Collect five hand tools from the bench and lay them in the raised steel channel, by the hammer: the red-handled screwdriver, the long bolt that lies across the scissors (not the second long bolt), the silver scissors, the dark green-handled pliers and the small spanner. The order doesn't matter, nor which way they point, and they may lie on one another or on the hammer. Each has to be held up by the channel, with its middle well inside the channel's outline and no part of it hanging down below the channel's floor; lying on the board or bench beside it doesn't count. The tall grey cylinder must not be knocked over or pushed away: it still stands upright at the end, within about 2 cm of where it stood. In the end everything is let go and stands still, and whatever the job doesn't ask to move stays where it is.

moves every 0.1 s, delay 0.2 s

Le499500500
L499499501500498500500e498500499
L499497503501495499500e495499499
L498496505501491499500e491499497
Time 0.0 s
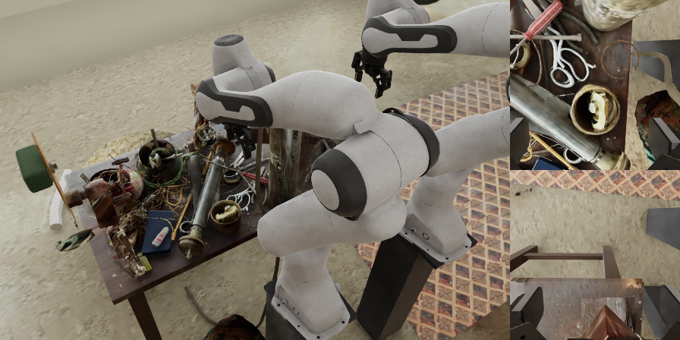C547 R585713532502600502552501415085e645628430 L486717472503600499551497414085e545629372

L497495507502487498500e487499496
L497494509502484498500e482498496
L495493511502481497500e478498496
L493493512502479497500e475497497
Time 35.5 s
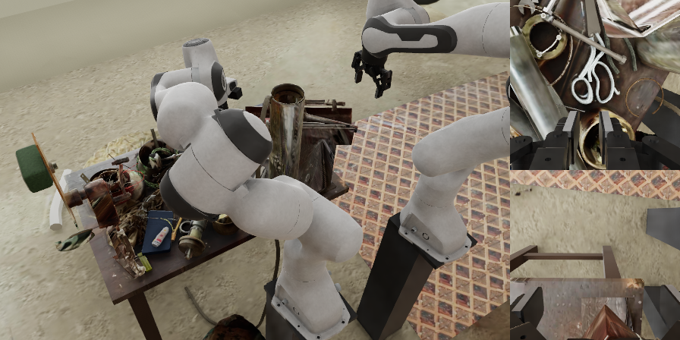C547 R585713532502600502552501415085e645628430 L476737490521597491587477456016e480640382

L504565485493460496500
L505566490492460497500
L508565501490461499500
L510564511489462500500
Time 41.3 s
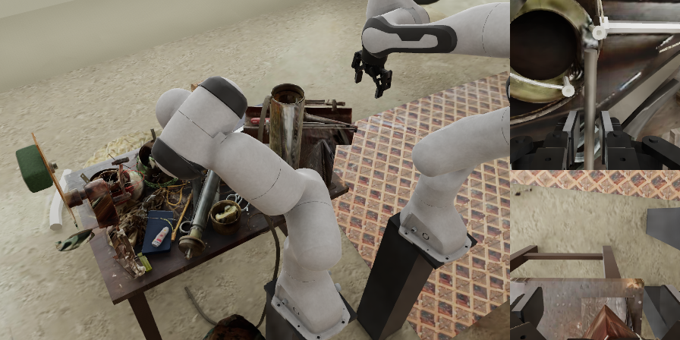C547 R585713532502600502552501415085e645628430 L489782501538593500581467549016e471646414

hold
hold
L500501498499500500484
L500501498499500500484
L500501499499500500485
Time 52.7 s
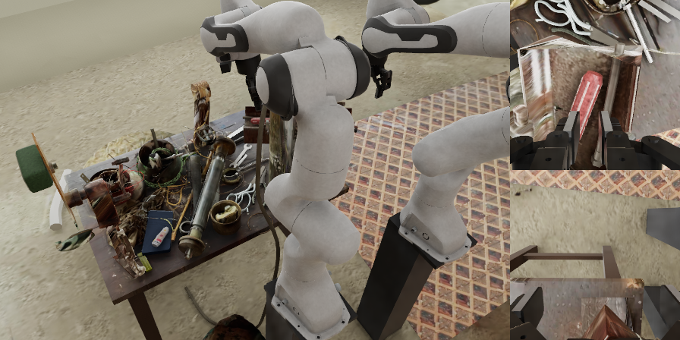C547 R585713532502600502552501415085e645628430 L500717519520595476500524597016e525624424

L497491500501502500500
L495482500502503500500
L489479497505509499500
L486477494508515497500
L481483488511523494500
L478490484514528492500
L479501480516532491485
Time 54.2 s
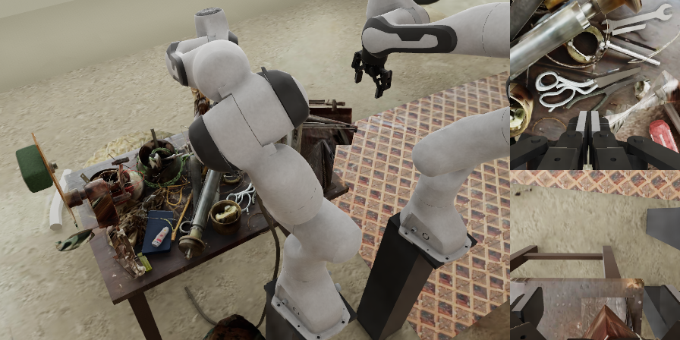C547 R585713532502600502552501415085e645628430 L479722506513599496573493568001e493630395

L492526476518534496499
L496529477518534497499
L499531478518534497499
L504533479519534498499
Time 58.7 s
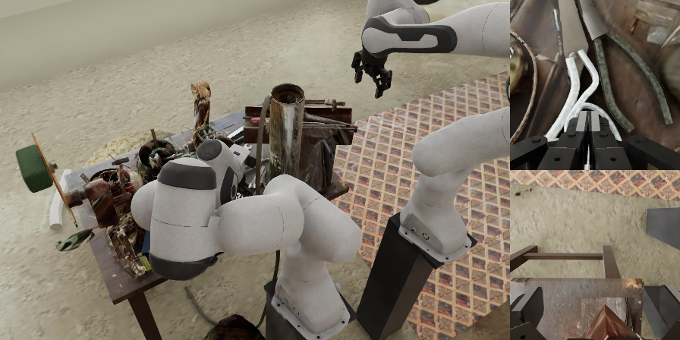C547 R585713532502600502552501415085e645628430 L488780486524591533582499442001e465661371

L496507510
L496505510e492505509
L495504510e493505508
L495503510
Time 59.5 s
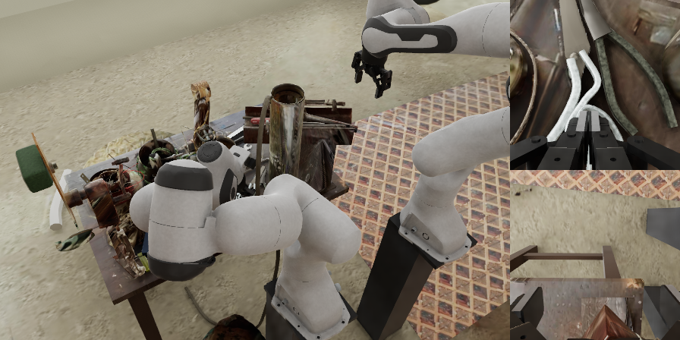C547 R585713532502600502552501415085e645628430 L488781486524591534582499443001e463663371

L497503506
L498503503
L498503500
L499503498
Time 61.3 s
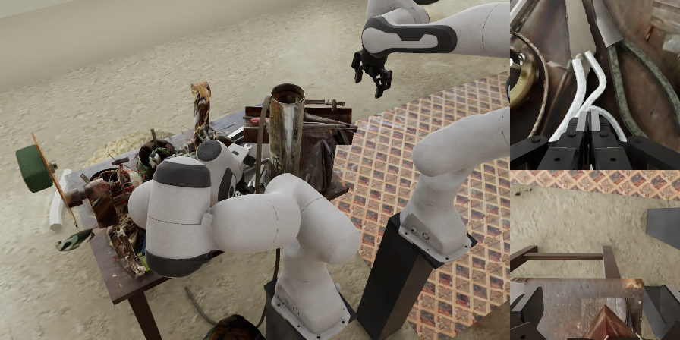C547 R585713532502600502552501415085e645628430 L487781489524591535583500444001e462664373

L491501496
L493501495
L494501495
L496500494
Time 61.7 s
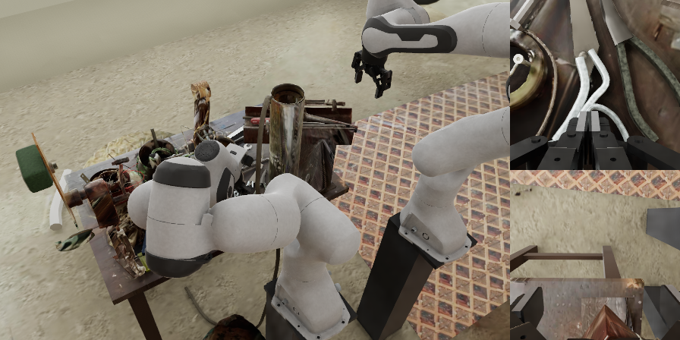C547 R585713532502600502552501415085e645628430 L485781489523591536584500445001e462664373

L496500494
L496500494
L496500494
L497500494
L497499494
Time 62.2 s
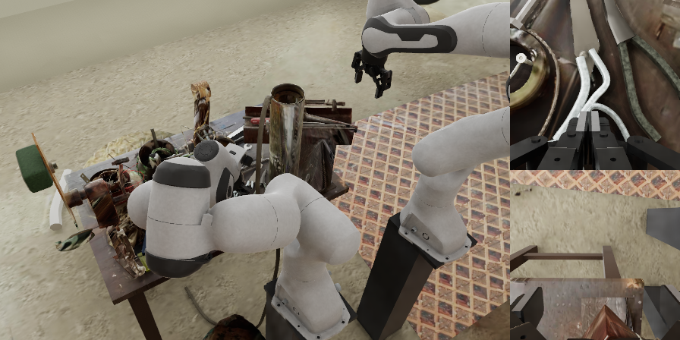C547 R585713532502600502552501415085e645628430 L485781490523590536583500445001e462664373

L498499495
L500499496
L502499498
L503499499
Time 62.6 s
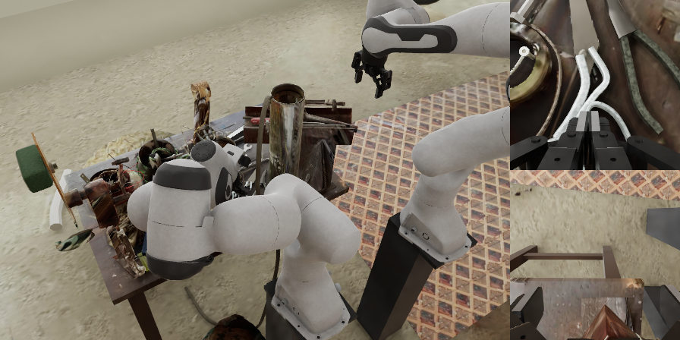C547 R585713532502600502552501415085e645628430 L483781488524591535583500444001e463664372

L503498499
L503498499
L503495499
L503491500
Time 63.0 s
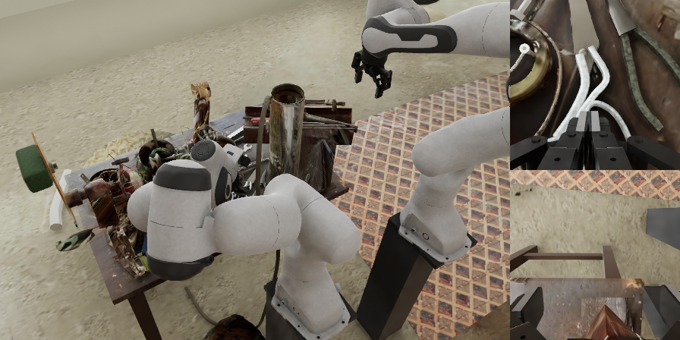C547 R585713532502600502552501415085e645628430 L483781488524591534583499444001e463664372

L506485503503500499499
L509479507506499499499
L515481516510496497527
L521485524514494494527
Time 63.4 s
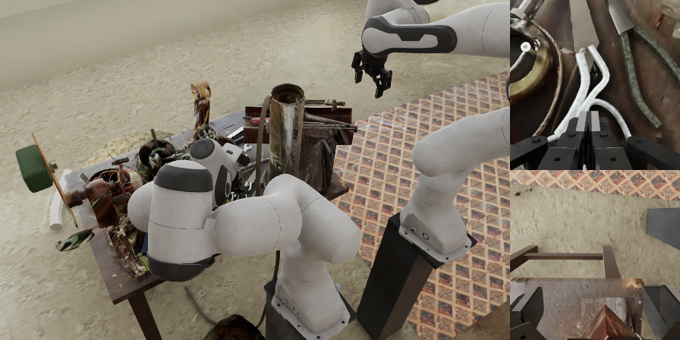C547 R585713532502600502552501415085e645628430 L483780488524591534583499444001e463664371

L519490522513495495527e491516501
L520495524513495493514e485524503
L520498525512496492500
L519498527513496492500
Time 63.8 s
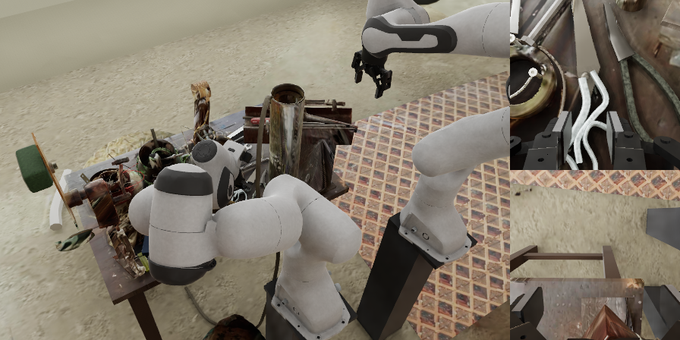C547 R585713532502600502552501415085e645628430 L486777491525587542585501447028e463665370

L514499525511497494500
L511499524510497495500
L508499522509497496500
L508499521508497496500
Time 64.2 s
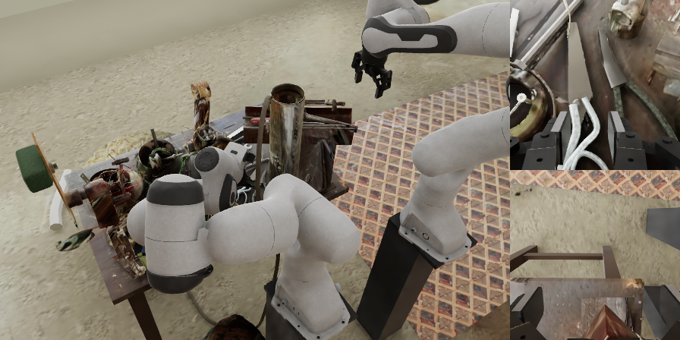C547 R585713532502600502552501415085e645628430 L490777495529582549586500450029e460671369

L508499520508498496500
L508498519508498496500
L508498519508498496500
L506498516507498496500
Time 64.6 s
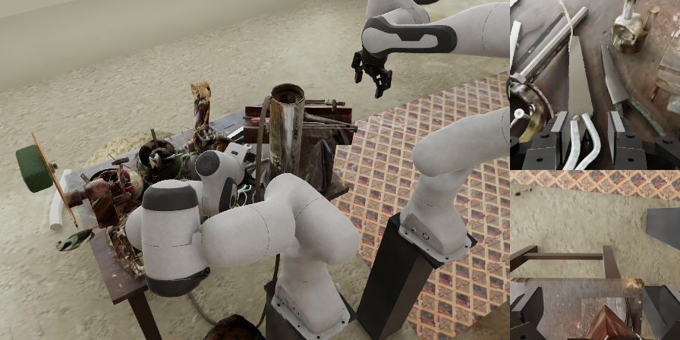C547 R585713532502600502552501415085e645628430 L492778498531579553587499451029e458676370

L505498513506498497500
L504497511505499498500
L503496510505499499500
L503496510505499499500
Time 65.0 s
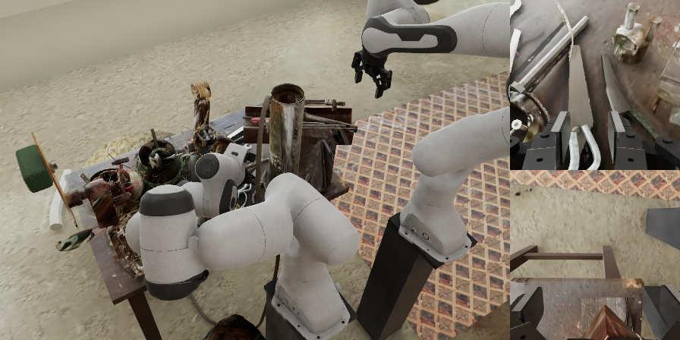C547 R585713532502600502552501415085e645628430 L493779500532577556588498452029e456680371

L503496509504499500500
L503498508503500500500
L502498506
L500499503
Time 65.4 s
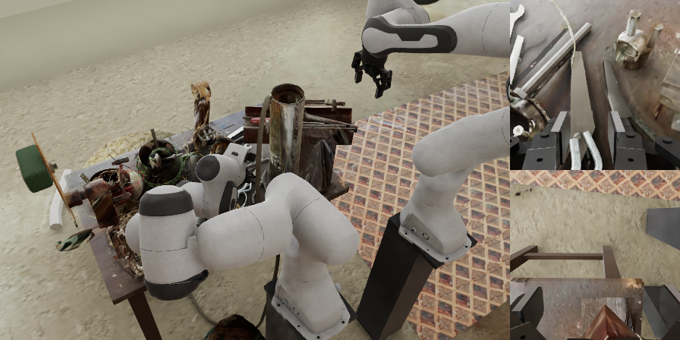C547 R585713532502600502552501415085e645628430 L493778501532575558588499453029e456680371

hold
L499500498
L499500498
L499499498
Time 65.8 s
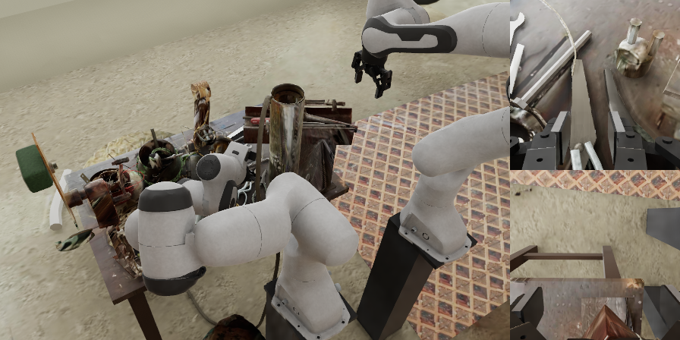C547 R585713532502600502552501415085e645628430 L494778503533574559588499452029e455681373

L499499498
L499499498
L499499498
L499499498
L499499498
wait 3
L502499499
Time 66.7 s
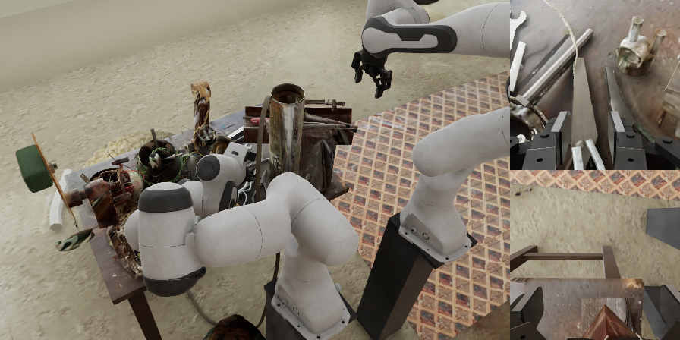C547 R585713532502600502552501415085e645628430 L493778503532574559588499453029e455681373

L502499499
L502499499
L502500504501499500500
L501500510502498501500
L501502510502497500500
L499503510502498500500
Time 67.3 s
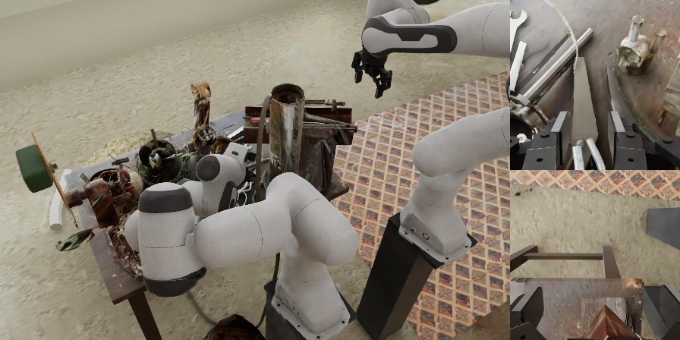C547 R585713532502600502552501415085e645628430 L494778503532574559588500453029e455681373

L498505510
L497506510
L497508509
L498509508
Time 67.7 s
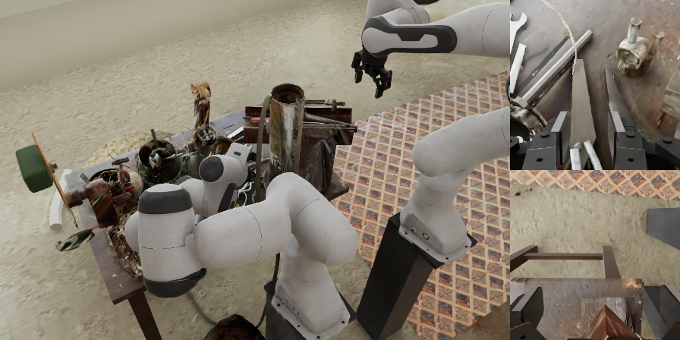C547 R585713532502600502552501415085e645628430 L494778503530574560589502453029e455681373

L498512507
L499513507
L499514507
L500513507
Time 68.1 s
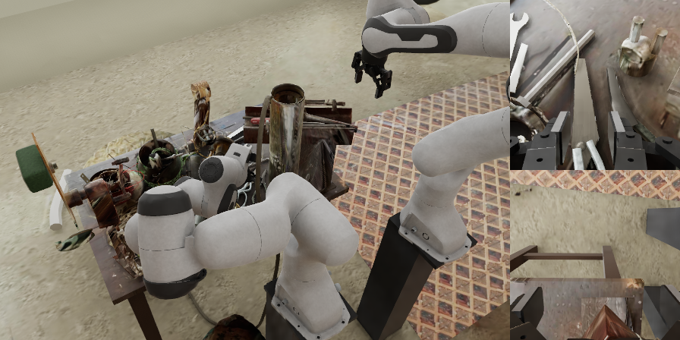C547 R585713532502600502552501415085e645628430 L494778503530574561589502454029e455682372

L500513508
L500512508
L499513508
L499513508
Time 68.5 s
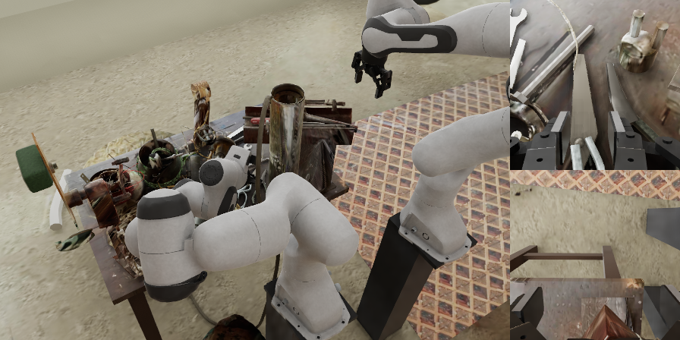C547 R585713532502600502552501415085e645628430 L494780503530573561589502454029e454684372

L499514508
L500514508
L500512508
L500511508
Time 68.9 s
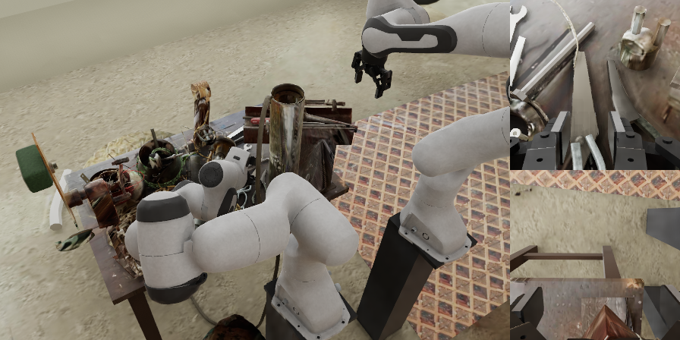C547 R585713532502600502552501415085e645628430 L494781503530573561589502454029e454686372

L500510508
L500510508
L500510508
L500509508
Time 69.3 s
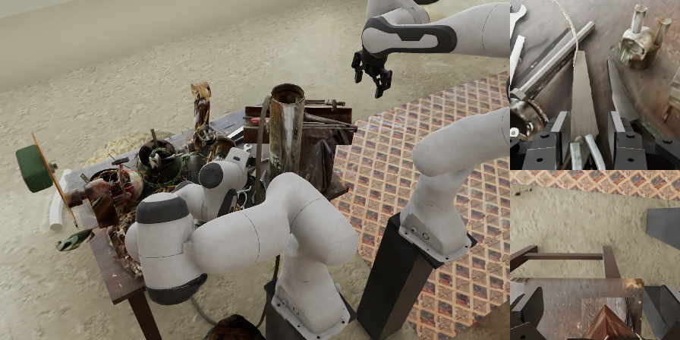C547 R585713532502600502552501415085e645628430 L494781503530573562589502454029e454687372

L500506506
L500503504
hold
L499499498
